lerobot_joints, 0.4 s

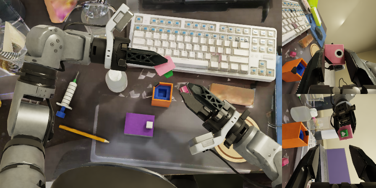R joints -9 -46 20 3 -53 -42 -22, 256 -75 130, 55 84 1, 9 -8 99, 55. L joints -54 29 -7 27 -62 81 -45, 302 -10 171, 2 -100 -10, -37 -10 92, 35. Camera 100 0 729, 23 3 -97, 14 -99 0
{"right_j1.pos": -8.6, "right_j2.pos": -45.8, "right_j3.pos": 20.2, "right_j4.pos": 2.6, "right_j5.pos": -52.7, "right_j6.pos": -42.5, "right_j7.pos": -22.2, "right_grip.pos": 69, "left_j1.pos": -54.3, "left_j2.pos": 28.8, "left_j3.pos": -7.0, "left_j4.pos": 27.1, "left_j5.pos": -62.1, "left_j6.pos": 80.9, "left_j7.pos": -45.0, "left_grip.pos": 44}

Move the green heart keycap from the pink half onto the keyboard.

{"right_j1.pos": -14.2, "right_j2.pos": -43.7, "right_j3.pos": 21.1, "right_j4.pos": 11.9, "right_j5.pos": -77.9, "right_j6.pos": -42.0, "right_j7.pos": -51.0, "right_grip.pos": 71, "left_j1.pos": -54.5, "left_j2.pos": 31.5, "left_j3.pos": -13.1, "left_j4.pos": 27.6, "left_j5.pos": -70.1, "left_j6.pos": 77.4, "left_j7.pos": -42.5, "left_grip.pos": 0}
